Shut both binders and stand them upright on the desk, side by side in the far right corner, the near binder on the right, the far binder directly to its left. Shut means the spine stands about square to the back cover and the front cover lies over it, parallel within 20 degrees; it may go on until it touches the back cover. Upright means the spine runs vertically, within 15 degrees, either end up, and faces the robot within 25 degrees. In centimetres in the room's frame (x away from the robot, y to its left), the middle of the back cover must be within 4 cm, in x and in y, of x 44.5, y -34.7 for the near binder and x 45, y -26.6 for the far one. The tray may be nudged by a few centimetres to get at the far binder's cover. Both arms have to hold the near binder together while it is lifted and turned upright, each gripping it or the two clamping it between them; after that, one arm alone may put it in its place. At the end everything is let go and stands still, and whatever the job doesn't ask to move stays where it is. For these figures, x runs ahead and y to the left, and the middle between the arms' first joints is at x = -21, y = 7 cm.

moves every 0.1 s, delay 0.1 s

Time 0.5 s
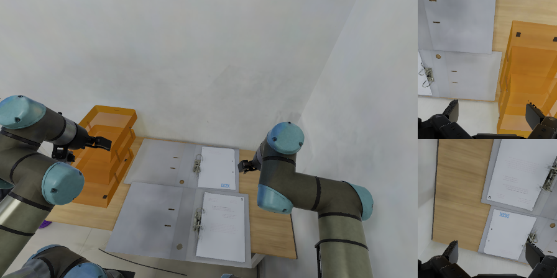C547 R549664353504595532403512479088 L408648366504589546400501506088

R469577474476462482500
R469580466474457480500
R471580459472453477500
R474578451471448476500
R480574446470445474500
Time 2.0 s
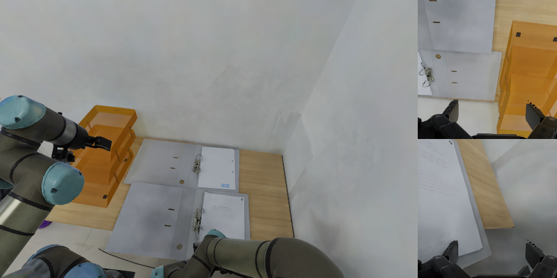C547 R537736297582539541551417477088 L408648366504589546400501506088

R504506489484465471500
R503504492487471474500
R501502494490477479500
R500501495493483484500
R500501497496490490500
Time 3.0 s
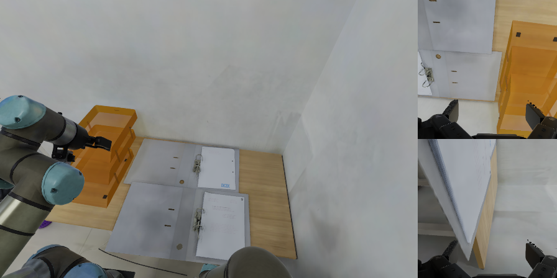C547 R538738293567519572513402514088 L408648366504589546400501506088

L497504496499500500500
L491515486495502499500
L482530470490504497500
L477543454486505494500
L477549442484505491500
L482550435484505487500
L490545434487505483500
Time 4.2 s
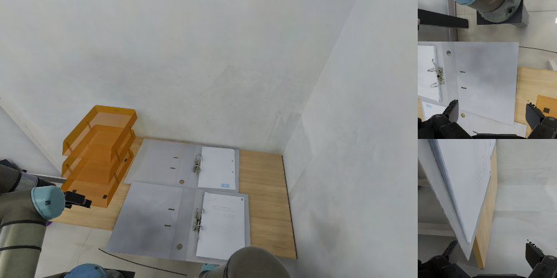C547 R538738293567519572513402514088 L400679322544588517410543512088

L503503493501499496500
L501501498
hold
hold
hold
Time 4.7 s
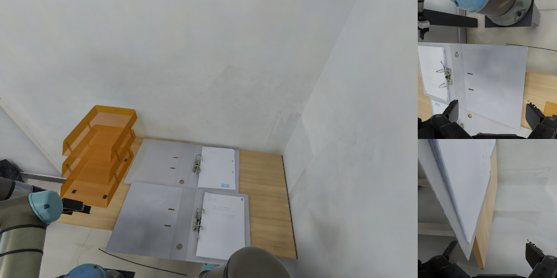C547 R538738293567519572513402514088 L401680320547586518412546512088

hold
L499505503499500499500
L496519509497502497500
L493539516494503495500
L491560519492504492500
L491576516491504490500
L493587508491505487500
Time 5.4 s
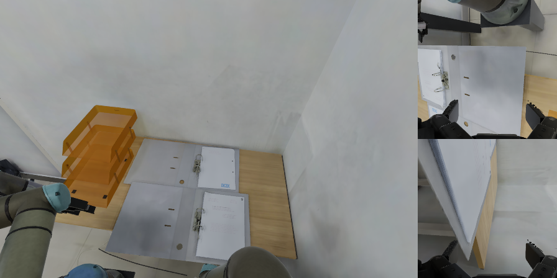C547 R538738293567519572513402514088 L398699326555583508417555511088

L497590497491504486500
L503587486492503485500
L508577477493502486500
L512564474495502487500
L512546476496501490500
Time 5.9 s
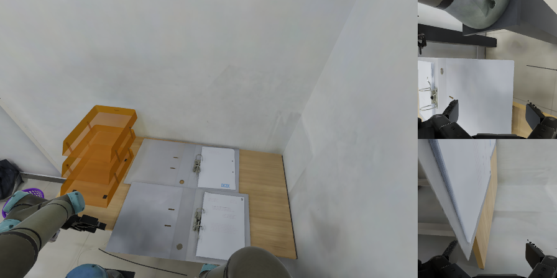C547 R538738293567519572513402514088 L399736320572569495431572507088

L509528483498500493500
L504512492499499497500
L500503499
hold
hold
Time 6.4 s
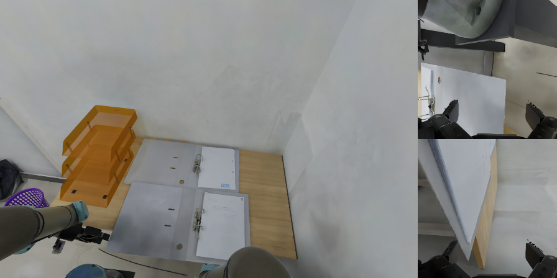C547 R538738293567519572513402514088 L402743316576565494436576505088

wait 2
R502503502 L503503500
R504507504 L506505499
R506511506500499500490 L510508498500500500489
R506513506500498500490 L510509498500500500489
R506511506500498500491 L509508498500500500489
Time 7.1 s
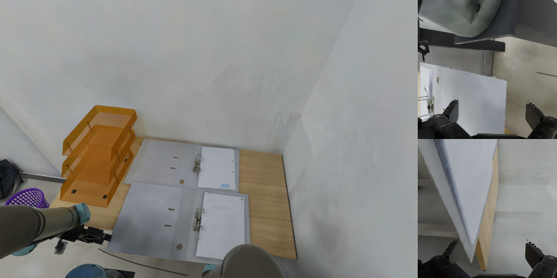C547 R540742295566519573513402514078 L404746315576565494436576505077

R505510506500499500493 L508508499500500500493
R505510506500499500493 L508507499500500500494
R505510505499499500494 L509508499499500500494
R504507503 L506505498
R504505504500500500488 L506505499500500500493
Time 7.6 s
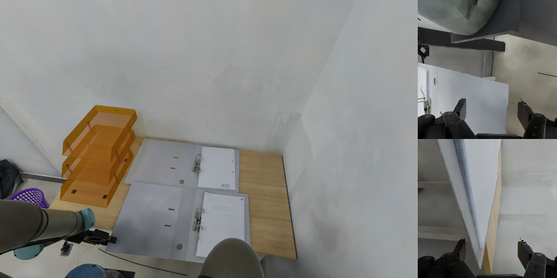C547 R542746297564520574513402515071 L408749315576565494435576505071

R504505505500500500487 L505505499500500500493
R505505506500500500488 L507506499500500500494
R504505505 L506505498
R503504504 L505504499
R503503504500500500486 L504503499
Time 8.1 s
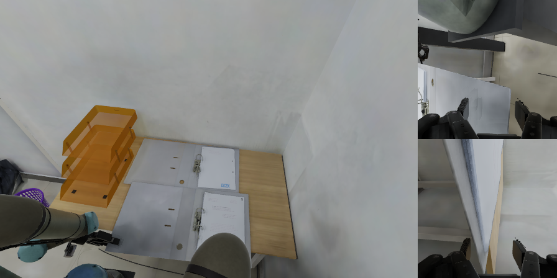C547 R544748299564519574513402514058 L410751314576565494435576505064

R503502504500500500486 L503502499
R504503504500500500486 L503502499
R503503503 L502502499
R503503503 L502502499
R502502503 L502502499
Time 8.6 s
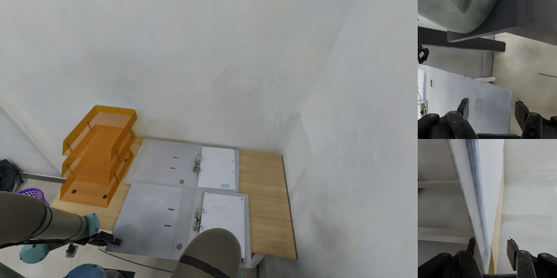C547 R545749301564519574513402514044 L411752314576565494435576505064

R502502503 L502502500
R502501502 L502501500
R502501502 L502501500
hold
R501501501500500500491
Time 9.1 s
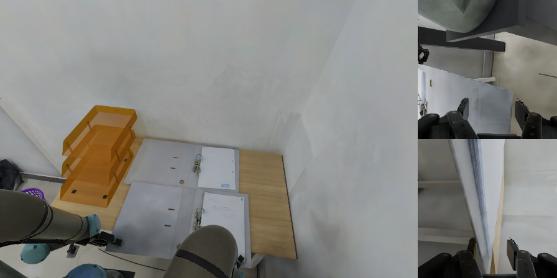C547 R546750302564519574513402514044 L411753314576565494435576505064

R501501501500500500491
R502502502500500500492
R502502502
R502501502
R501501502
